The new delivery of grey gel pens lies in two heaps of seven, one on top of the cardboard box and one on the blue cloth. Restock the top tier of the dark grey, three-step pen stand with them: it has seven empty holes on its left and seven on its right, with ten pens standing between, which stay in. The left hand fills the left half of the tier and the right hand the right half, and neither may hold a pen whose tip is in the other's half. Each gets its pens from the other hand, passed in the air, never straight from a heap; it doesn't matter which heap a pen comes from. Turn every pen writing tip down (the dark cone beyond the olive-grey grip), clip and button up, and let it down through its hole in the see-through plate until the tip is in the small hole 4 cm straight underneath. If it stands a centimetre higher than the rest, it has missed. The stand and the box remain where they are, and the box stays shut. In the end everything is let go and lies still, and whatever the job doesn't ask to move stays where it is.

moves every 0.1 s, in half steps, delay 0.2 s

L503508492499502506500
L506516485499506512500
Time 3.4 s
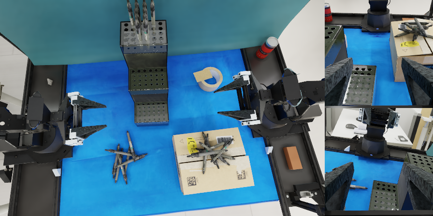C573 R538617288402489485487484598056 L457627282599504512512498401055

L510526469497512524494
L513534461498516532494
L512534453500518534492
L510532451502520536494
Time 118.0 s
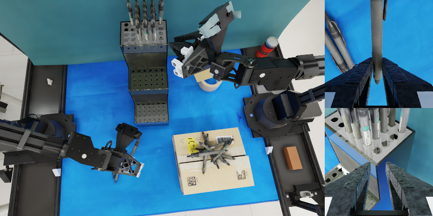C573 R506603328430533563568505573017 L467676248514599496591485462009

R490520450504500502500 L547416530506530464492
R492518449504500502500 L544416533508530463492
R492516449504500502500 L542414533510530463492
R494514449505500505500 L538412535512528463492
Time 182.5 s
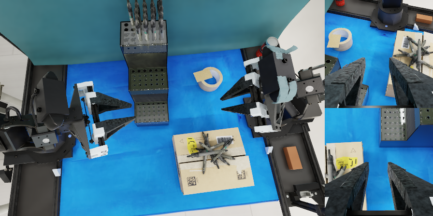C573 R536601280430571499494495600021 L483595276590533529532494406026

R554486436495458491500
R560484435495456491500
R560488439495456493500
R561490441495456493500
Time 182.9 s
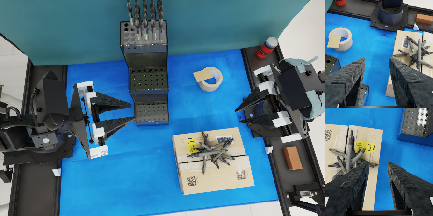C573 R545600272434574484473497596021 L483595276590533529532494406026

R544524455496466496500
R528558465496476496500
R513556475498488496500
R502560482500494496500
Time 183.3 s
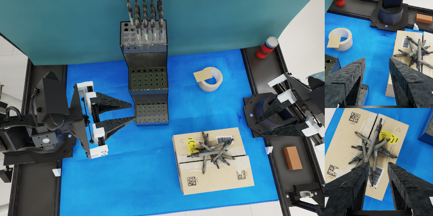C573 R555600265440574469453499588021 L483595276590533529532494406026

R498564484500494496500
R495568487501496494500
R495558489
R495548491
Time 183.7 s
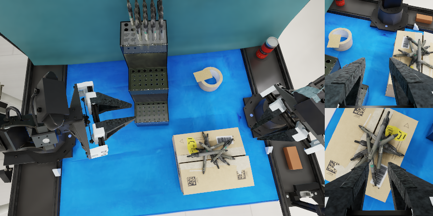C573 R556609264442574467450499586021 L483595276590533529532494406026

R495534493
R495532495
R495530493
R495528493
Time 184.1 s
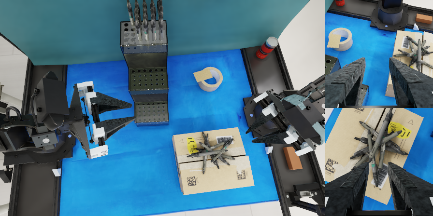C573 R556615263442574466449499586021 L483595276590533529532494406026

R495528493
R495528493
R497528494
R496522496
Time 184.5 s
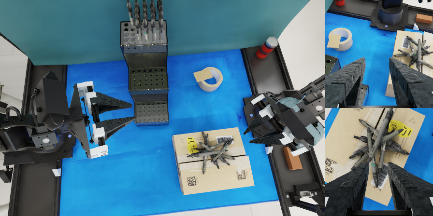C573 R556619263442574466449499586021 L483595276590533529532494406026

R496518496
R495512495
R493512495
R495510495
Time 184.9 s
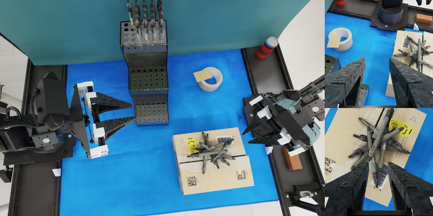C573 R556621263442574466449499586021 L483595276590533529532494406026

R495510493
R495508495
R496506496
hold
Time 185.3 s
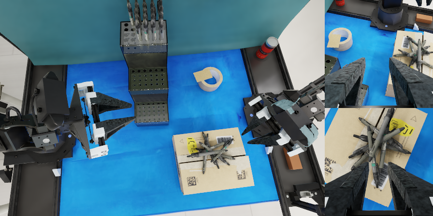C573 R556621263443575466449500586021 L483595276590533529532494406026

hold
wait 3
R492502497501504494500
R483504492503506488500
R467502488507512479505
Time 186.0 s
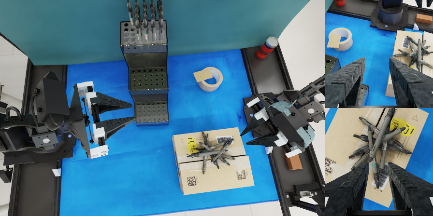C573 R555622263444575466449500586021 L483595276590533529532494406026

R454500482507518471505
R448504482510520467500
R446506482510520465500
R446512482510520465500
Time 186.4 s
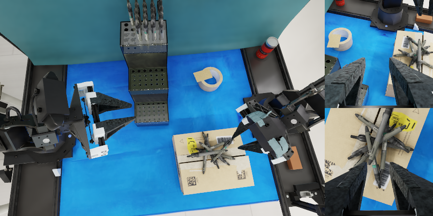C573 R549625260455585474455503589025 L483595276590533529532494406026

R446514482510522467500
R448518482512522467500
R451518486511520471500
R469508490506514481500
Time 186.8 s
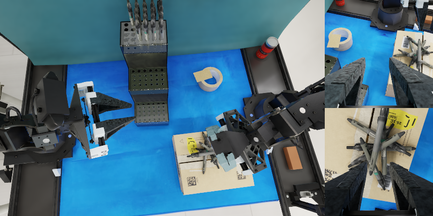C573 R541630257471594485466505594025 L483595276590533529532494406026

R475506493504512484505
R477504493506512487505
R479504493505512489500
R481498494503510492500
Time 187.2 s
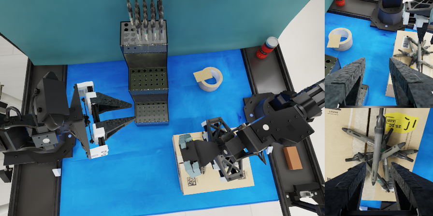C573 R533636255488599494476503597029 L483595276590533529532494406026

R484494496503508494500
R492486497
R492488499500504498500
R492490499500504498500
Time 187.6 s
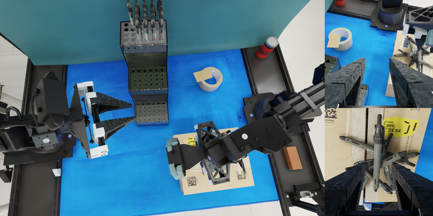C573 R530639254495600498481501598030 L483595276590533529532494406026

R490490499500506496500
R490490497500508496500
R494486497
R498480500
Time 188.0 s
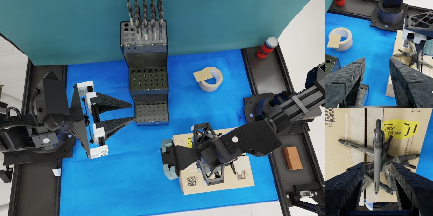C573 R529641254499600499483501599030 L483595276590533529532494406026

R500478500
R500478500
R500482500
R502484500
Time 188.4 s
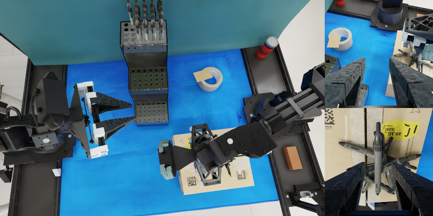C573 R528642253501600500485500599030 L483595276590533529532494406026

R502488500
R502490500
R500494500
hold
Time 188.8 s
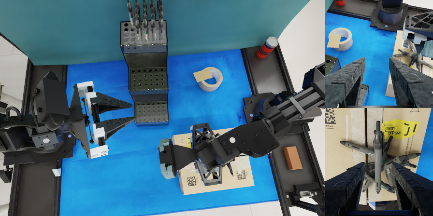C573 R528640253500600499486501599030 L483595276590533529532494406026

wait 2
R506502501
R510504501498500500500
R514508502
R518516504498500498500
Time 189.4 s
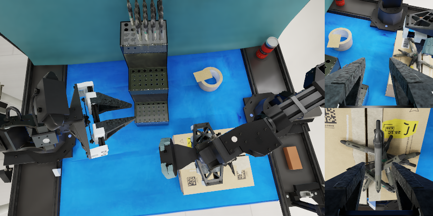C573 R528639253499600499486501599030 L483595276590533529532494406026

R520518502498498496500
R518516504498500496500
R518518504496498496500
R518520504
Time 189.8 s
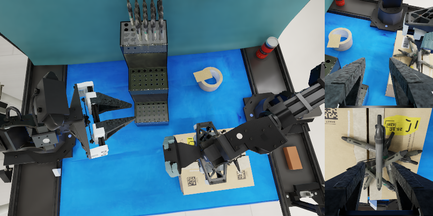C573 R530639254498600497486503599030 L483595276590533529532494406026

R515518506
R517518506498500498500
R517518508496500498500
R517518506
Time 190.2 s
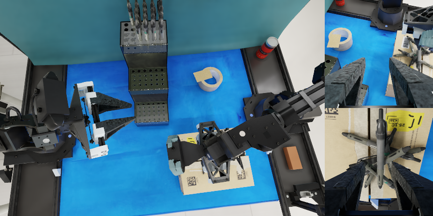C573 R532640254498600495486505599030 L483595276590533529532494406026

R517520506
R517520506498498496500
R518520504
R517520506496498496500
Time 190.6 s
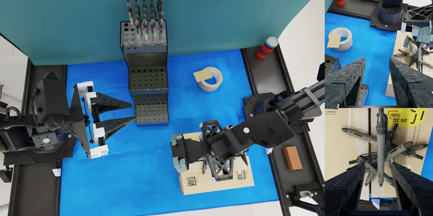C573 R534641254498600492486507599030 L483595276590533529532494406026

R517520506
R515520506
R517520506498498496500
R519522506
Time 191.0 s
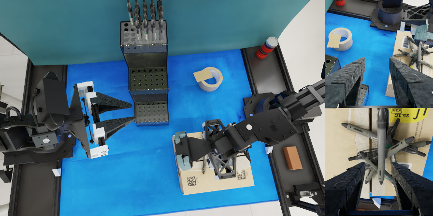C573 R537642255498600490486509599030 L483595276590533529532494406026

R517522506498498496500
R518520504496498496500
R517522506
R515520506
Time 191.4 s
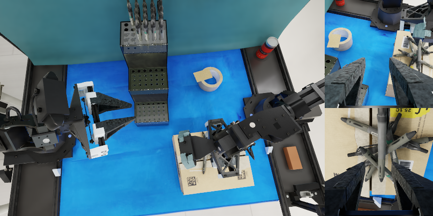C573 R539643255498599488486511598030 L483595276590533529532494406026

R517522506499500494500
R517522506496498496500
R517522506
R517522506498500496500
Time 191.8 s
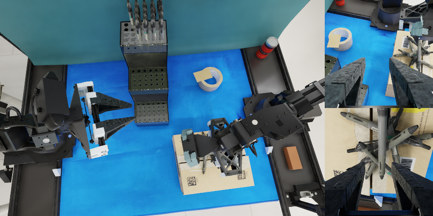C573 R541644255499599486486513598030 L483595276590533529532494406026

R519522506498500496500
R517522506
R517522506498498496500
R518524504497498494500
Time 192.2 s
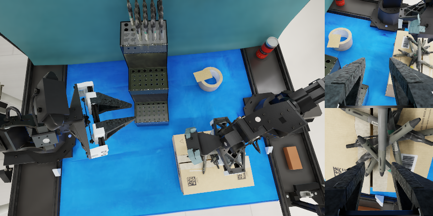C573 R544645256499599484486516598030 L483595276590533529532494406026

R517524506499498494500
R517524506499498494500
R517524506496498496500
R517524506
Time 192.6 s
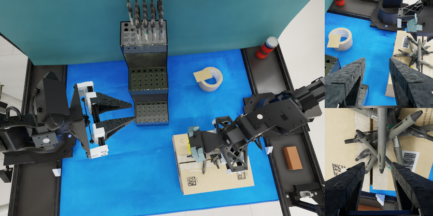C573 R546646256499598482486518597030 L483595276590533529532494406026

R517524506
R518524504499498494500
R518524504499498494500
R512522503
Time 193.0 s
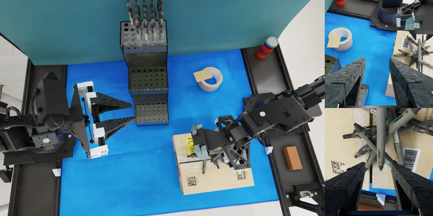C573 R548647257499598480486520597030 L483595276590533529532494406026

R507520505
R506520503
R505520505
R505518505
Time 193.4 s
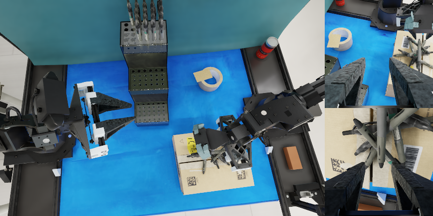C573 R549647257499598479486521597030 L483595276590533529532494406026

R506518503
R504514500
R502512502
R500510502
R500508500
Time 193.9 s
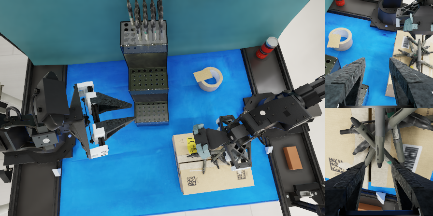C573 R550649257500598479486521597030 L483595276590533529532494406026

R500502498
hold
hold
R502504500
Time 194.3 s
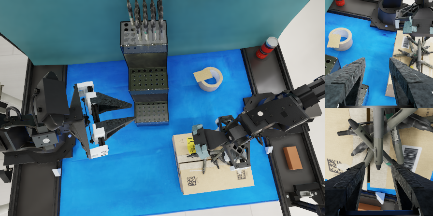C573 R550650257501598480486520597030 L483595276590533528532494406026

R502508500
R502510500
R502512502
R500514500
R498516496
R498514496
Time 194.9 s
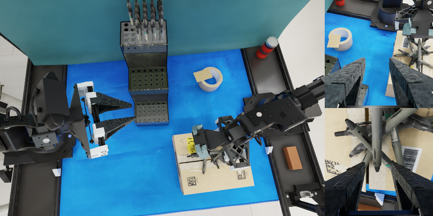C573 R550652257501598480486520597030 L483595276590533528532494406026

R498512496
R498512496
R500508498
R500504498
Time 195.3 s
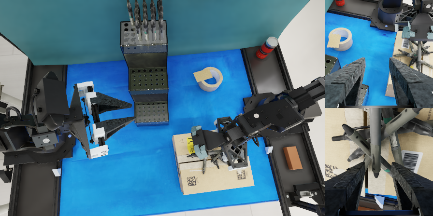C573 R550654257501598480486520597030 L483595276590533528532494406026

hold
hold
R500502496498500500469
R500502496496500500469
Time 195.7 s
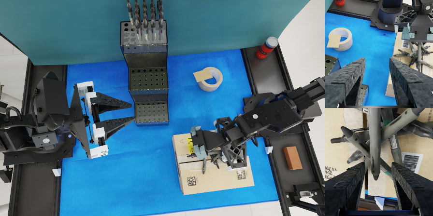C573 R550654257501598480486520597030 L483595276590533528532494406026

R500490498498500500483 L504504502500496500500
R500478500498500500492 L505508505498492500500
R495456505500500502492 L509516507498486502500
R487434507497502506492 L513522508498482504500
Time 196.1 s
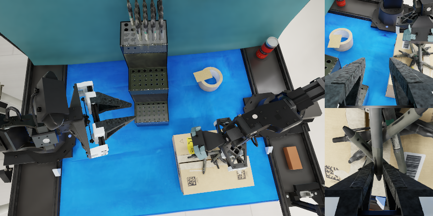C573 R550655257502598479486521597009 L483595277590533530534493406026

R468432516498504520492 L515520510500480502500
R451440522496508532492 L515516510500478500500
R440448529495512540492 L515508512500478496500
R434450533495512544492 L515506510501478494500
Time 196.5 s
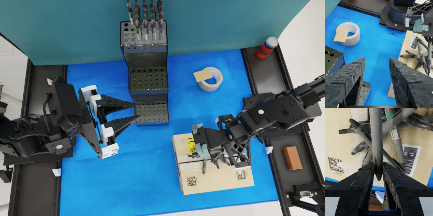C573 R549648258499598479485521597008 L485600278585535539544492411026

R433448538497510546492 L515502508501478492500
R437450539499510546492 L513500508501480492500
R441448541499510546492 L511496505503480490500
R447448544501508544492 L511496505503480488500
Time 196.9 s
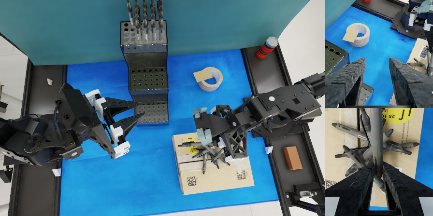C573 R538640263474594478486519597008 L487602280580533550555489417026

R448444546503508545492 L512490503504482486500
R452440547503508545492 L512488501504482484500
R456438547503508545492 L512488499506484485500
R458434549503508545492 L510486497506484483500
